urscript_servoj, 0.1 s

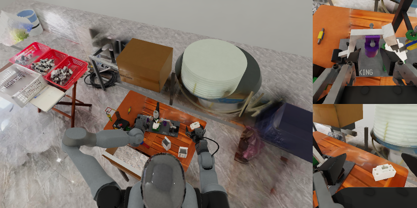R joints -76 80 33 115 7 -24 -9, 542 -217 144, 95 14 -26, 15 -99 1, 98. L joints 150 48 -88 -109 -109 -4 -48, 585 125 116, 75 -14 -65, -20 -98 -1, 38. Camera -110 4 1338, 57 3 -82, 3 -100 -2
servoj([-1.3268, 1.3899, 0.5698, 2.0045, 0.1207, -0.4187, -0.1504]) # right
rq_move(0) # right
servoj([2.6224, 0.8322, -1.5283, -1.8996, -1.9091, -0.0664, -0.8401]) # left
rq_move(156) # left

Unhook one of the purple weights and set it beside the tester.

servoj([2.6274, 0.8356, -1.5291, -1.8912, -1.9073, -0.0699, -0.8325]) # left
rq_move(153) # left
